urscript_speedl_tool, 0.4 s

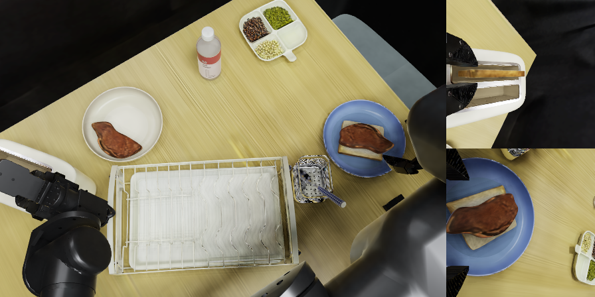R 421 981 330, -52 76 38, 59 0 81, 105. L -401 838 178, -69 67 28, 37 -1 93, 22. Camera 1056, 0 95 30, 100 0 0

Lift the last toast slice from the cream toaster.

speedl(in_tool([0.101, 0.054, -0.104, 0.00, 0.00, 0.00]), a=5) # right
rq_move(1) # right
speedl(in_tool([-0.001, -0.001, 0.085, 0.01, -0.01, 0.01]), a=5) # left
rq_move(207) # left
